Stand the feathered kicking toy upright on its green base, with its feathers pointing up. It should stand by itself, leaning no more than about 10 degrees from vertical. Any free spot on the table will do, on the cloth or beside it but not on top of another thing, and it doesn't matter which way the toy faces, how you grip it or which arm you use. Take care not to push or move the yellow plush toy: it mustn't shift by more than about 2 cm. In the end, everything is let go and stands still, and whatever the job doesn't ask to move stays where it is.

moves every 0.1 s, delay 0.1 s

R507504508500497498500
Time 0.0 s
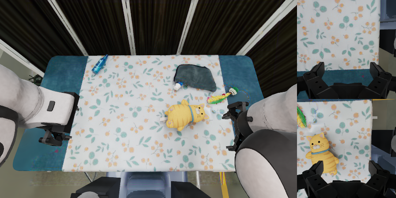C569 R565612261501600499494499400085e558527146 L440613269500600500493500400085e433528151

R514509516500495496500
R521514524500494494500
R523516526500493493500
R522515526500492493500
R514509516500495496500
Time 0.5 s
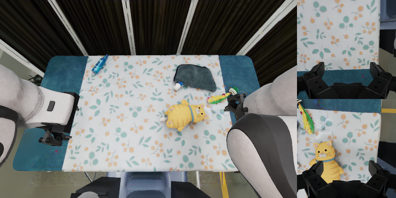C569 R574619272511599500506499400085e558523156 L440613269500600500493500400085e433528151

R514510516500496496500
R518512519501493494500
R522520526501492493500
R514514517501496496500
R513511515501496496500
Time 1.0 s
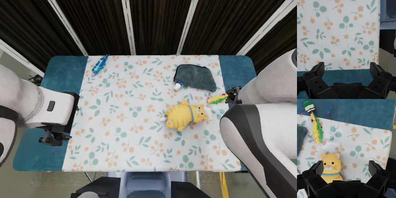C569 R582626281519598502516499401085e559520169 L440613269500600500493500400085e433528151

R516512518501493495500
R521522525501492493500
R515516517501496496500
R513511515502496496500
R515512517502494495500
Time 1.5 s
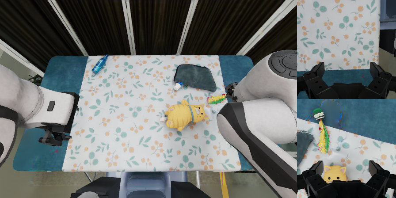C569 R589632289527596507526499403085e561520182 L440613269500600500493500400085e433528151

R521523524502493494500
R514518517501496496500
R513513516502495496500
R515513517502493494500
R521524523503493494500
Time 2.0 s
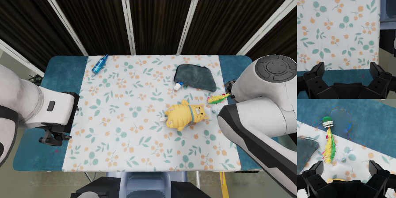C569 R597641299535593513537499407085e563521192 L440613269500600500493500400085e433528151

R514518516502496496500
R512513516502496496500
R514514517502494495500
R520525523503493494500
R515519515503496497500
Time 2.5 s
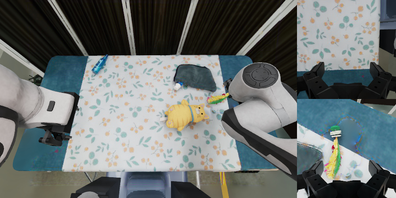C569 R605652308540589520547499412085e567525205 L440613269500600500493500400085e433528151

R513513515503496496500
R514514517503494495500
R518523521503493495500
R513519515502495497500
R510509513503497497500
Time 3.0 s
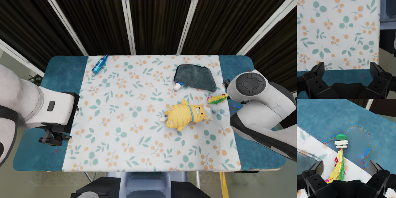C569 R613661316544585528555499416085e571531218 L440613269500600500493500400085e433528151

R508507511503497497500
R509513511502496498500
R509512509501497498500
R506506508502498498500
R504505506
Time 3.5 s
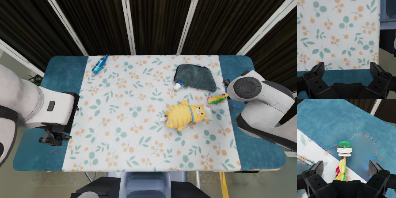C569 R617664320546582533559499419085e573535224 L440613269500600500493500400085e433528151

R504506505501498499500
R505506505
R504505505501498499500
R503505505
R502503503
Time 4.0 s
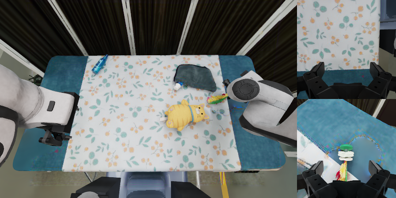C569 R618667323546581535561499421085e574537227 L440613269500600500493500400085e433528151

R501502502
hold
hold
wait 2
R506510504
R512519508500501500500
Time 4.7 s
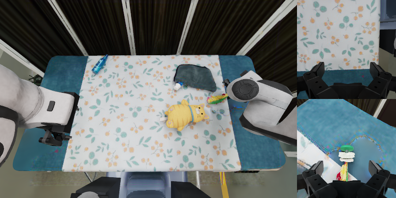C569 R619668323546581535561499421085e574539229 L440613269500600500493500400085e433528151

R510517507
R508513507501501500500
R507509506
R509513506
R506512505
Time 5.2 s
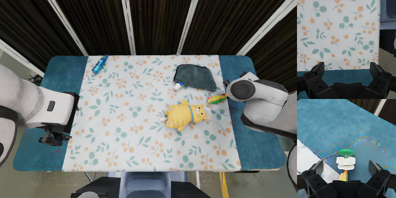C569 R624677326547581535560500420085e576544235 L440613269500600500493500400085e433528151

R505506504500501500485
R504505503500501500485
R504507503500500500488
R504507503
R503504502
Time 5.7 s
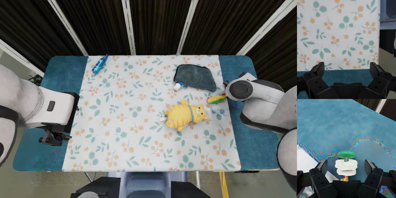C569 R626680328547581535560500420070e577548238 L440613269500600500493500400085e433528151

R503504502
R502505502
R502503502500500500460
R501501500500500500460
R500499500500500500460
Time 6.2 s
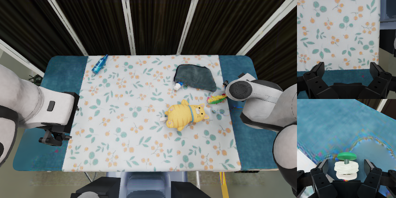C569 R627682329547581535560500420058e578550239 L440613269500600500493500400085e433528151

R500499500500500500460
R500499500500500500460
R500499500500500500460
R500499499500500500463
R500500499500500501463
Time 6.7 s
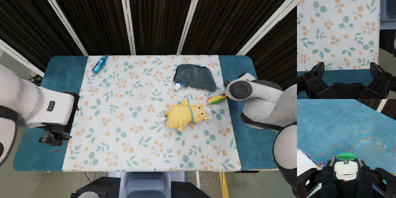C569 R627681329547581535560500420037e578549238 L440613269500600500493500400085e433528151

R501494499498503503463
R501488499496505505490
R501486498493507509490
R499490497491509512490
R501496496491510515490
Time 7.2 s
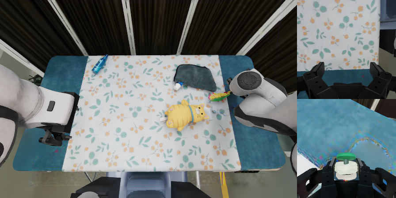C569 R628677328540588524551500414037e582547234 L440613269500600500493500400085e433528151

R500496498492510515490
R500497498493510515490
R500497499492510515490
R500499500493510515490
R501499500494510516490
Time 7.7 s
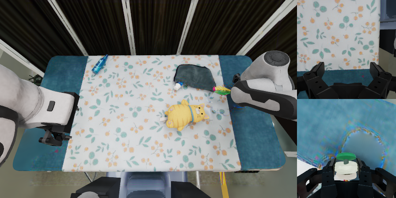C569 R628675327518598505533499406037e592547230 L440613269500600500493500400085e433528151

R501500499496510516490
R501500499496510516490
R501500499497510516490
R500501499497510516490
R501501499498510516490
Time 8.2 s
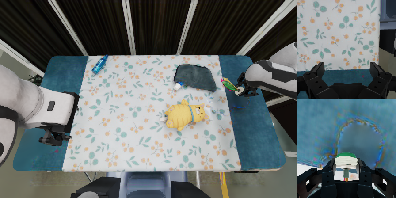C569 R629674325490599498514500401037e600553229 L440613269500600500493500400085e433528151

R500501499498509516490
R500501501499509516490
R501501500500510516490
R501501500501510517490
R501501499501510517490
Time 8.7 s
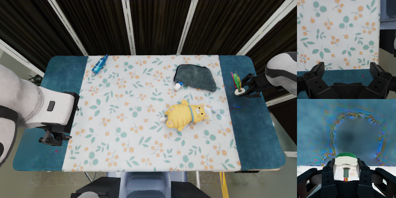C569 R630675324462592502495500400037e609560227 L440613269500600500493500400085e433528151

R500500500501510516490
R500501501502510516490
R499501501503510516490
R501501500503510516490
R500500500504510515490
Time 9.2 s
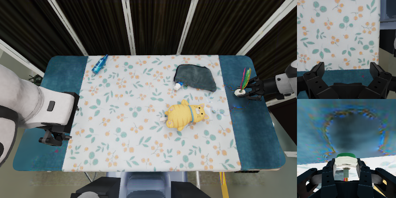C569 R630675324438577515476499403037e618567223 L440613269500600500493500400085e433528151

R499499502505510515490
R498500502506510515490
R499500500506510515490
R499500500503506509490
R499500500501501503490
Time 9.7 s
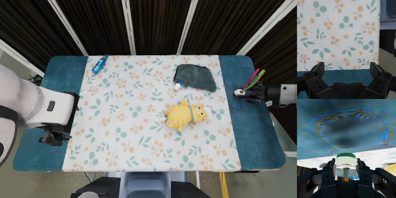C569 R631675324425558533460500408037e625572218 L440613269500600500493500400085e433528151

R497499503
R498500502
hold
hold
hold
